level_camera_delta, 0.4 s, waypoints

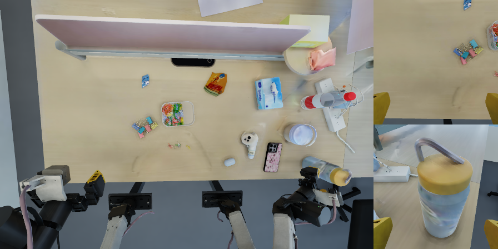R 610 610 -308, 88 32 35, 37 0 -93, 94. L -279 444 -184, 0 87 49, 100 1 -1, 94. Camera 762, 6 99 -10, 100 -6 0

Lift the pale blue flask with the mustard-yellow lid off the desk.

R502500493500500499500 L500500500
